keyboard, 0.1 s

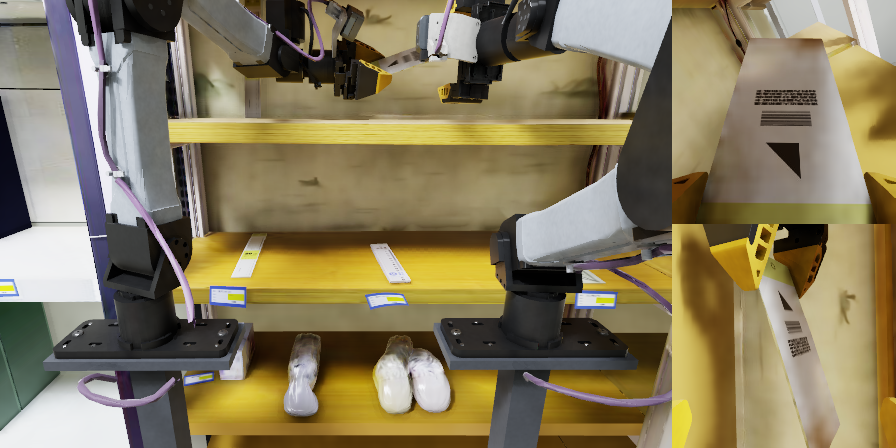R 172 -74 648, -41 4 91, 1 -100 5, 92. L 83 -63 750, 100 2 6, 4 44 -90, 73. Camera 293, 0 29 96, 100 0 0

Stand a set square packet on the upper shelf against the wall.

R> d3 r1 w3 q2 L> k12 l1 x6
